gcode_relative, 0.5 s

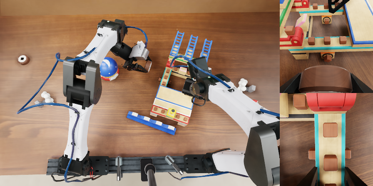R 302 -210 54, 27 -11 -96, -35 -94 1, 31. L 400 -11 98, -32 -80 -51, -93 37 0, 51. Camera 61 29 780, 30 -1 -95, -2 -100 0

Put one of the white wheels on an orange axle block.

T1 G91 G1 X0.2 Y-1.6 Z0.1 A0.1 B0.1 C-0.1 S0.0
T2 G91 G1 X0.0 Y0.0 Z0.0 A0.0 B0.0 C0.0 S10.1
